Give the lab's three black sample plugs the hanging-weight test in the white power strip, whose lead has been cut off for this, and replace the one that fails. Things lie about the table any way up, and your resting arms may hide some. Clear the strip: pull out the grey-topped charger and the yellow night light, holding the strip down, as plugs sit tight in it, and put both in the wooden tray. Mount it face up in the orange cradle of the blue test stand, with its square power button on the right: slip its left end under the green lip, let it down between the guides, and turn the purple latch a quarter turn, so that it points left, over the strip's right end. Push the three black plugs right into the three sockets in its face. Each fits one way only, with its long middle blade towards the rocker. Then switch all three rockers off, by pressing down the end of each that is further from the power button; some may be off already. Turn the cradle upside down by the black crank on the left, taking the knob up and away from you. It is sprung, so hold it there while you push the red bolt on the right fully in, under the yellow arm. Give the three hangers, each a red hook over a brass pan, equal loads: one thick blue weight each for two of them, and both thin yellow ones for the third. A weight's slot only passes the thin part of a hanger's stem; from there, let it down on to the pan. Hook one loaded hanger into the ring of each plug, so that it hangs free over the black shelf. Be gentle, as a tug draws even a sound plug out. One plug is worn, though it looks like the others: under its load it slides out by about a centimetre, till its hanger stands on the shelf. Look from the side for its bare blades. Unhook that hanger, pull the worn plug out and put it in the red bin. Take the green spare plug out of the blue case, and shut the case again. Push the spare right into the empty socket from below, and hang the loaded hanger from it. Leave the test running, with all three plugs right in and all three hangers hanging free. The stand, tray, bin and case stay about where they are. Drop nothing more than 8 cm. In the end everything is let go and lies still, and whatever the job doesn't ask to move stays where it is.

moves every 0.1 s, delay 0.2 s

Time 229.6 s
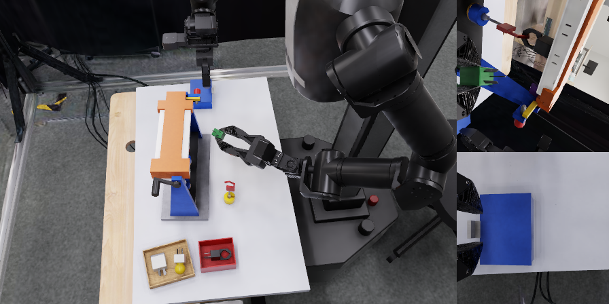C558 R480774499500600500496500600034e527672554 L489749428415517550541460582022e608689368

L478495465478473508490e491509519
L471495478484481506490
L465497489490487504490
L464497493495493502490e472517498
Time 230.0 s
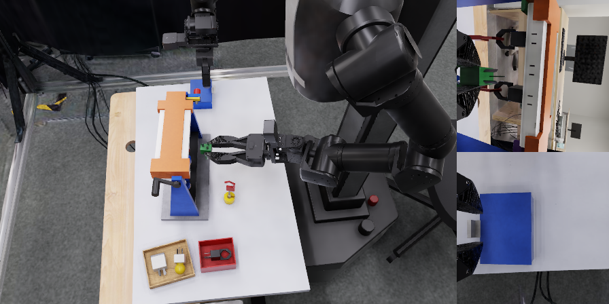C558 R480774499500600500496500600034e527671554 L479747413401516506506495600022e607692377

L467499497e471515485
L475498503
L482498504
L492501502e489504490
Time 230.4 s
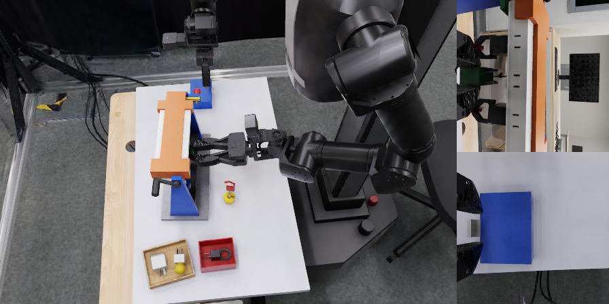C558 R480774499500600500496500600034e527671554 L467746411401514499499499600022e599697378

L497500501e493502490
L500501503
L501501502
hold
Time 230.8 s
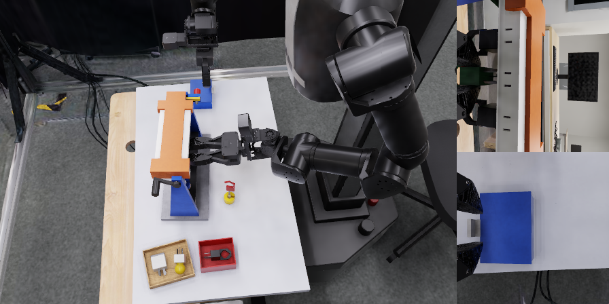C558 R480774499500600500496500600034e527671554 L464746411401514499499499600022e595698376

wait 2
L501498501500501501490
L500497500500501502490
L500497500e493501486
L500497500e492501483
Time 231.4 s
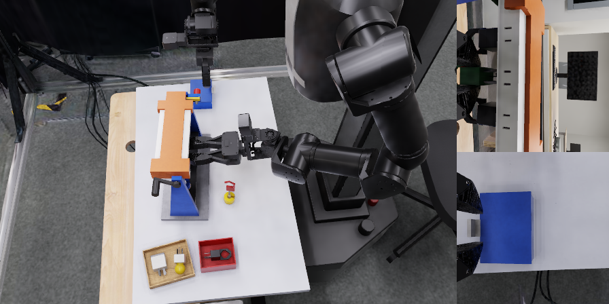C558 R480774499500600500496500600034e527671554 L464746411401513500500499600022e594698375

L500495503
L500494503
L500495501
L500495500e495500490
